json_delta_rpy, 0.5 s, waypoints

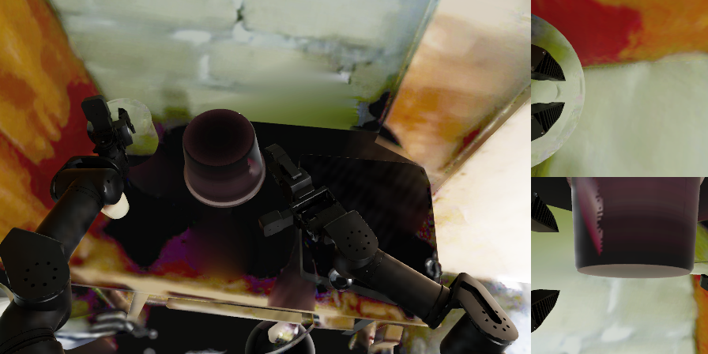R 663 32 184, 82 54 -19, 16 10 98, 60. L 785 465 169, 85 31 -42, 34 -94 0, 23. Camera 155 21 995, 48 2 -88, 5 -100 0

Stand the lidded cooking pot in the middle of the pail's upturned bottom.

{"right": {"position": {"x": 0.1, "y": -0.1, "z": -0.1}, "rotation": {"roll": 0.0, "pitch": 0.0, "yaw": -0.1}, "grip": 0.62}, "left": {"position": {"x": -9.3, "y": -48.4, "z": 184.3}, "rotation": {"roll": 0.3, "pitch": -0.5, "yaw": -10.7}, "grip": 0.00}}
